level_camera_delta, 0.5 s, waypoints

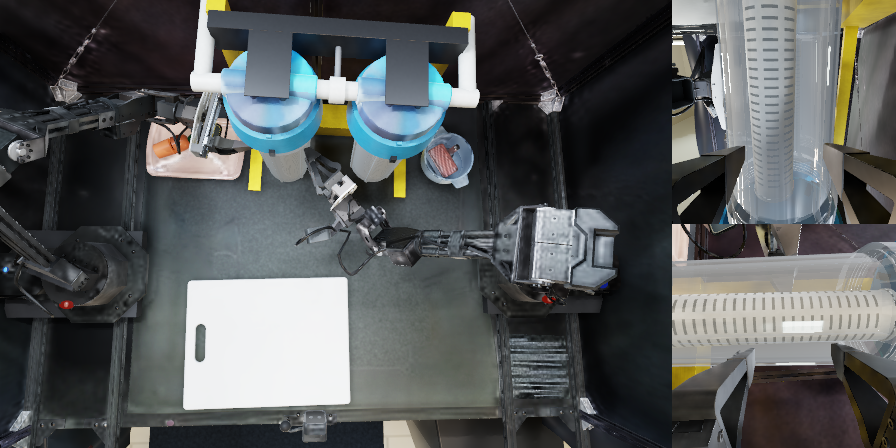R -16 687 229, -67 -4 74, 1 -100 -5, 61. L -122 683 282, 98 0 -21, 21 0 98, 61. Camera 856, 5 99 14, 100 -5 0

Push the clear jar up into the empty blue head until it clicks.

R499484504502501502500 L508501484499505499500
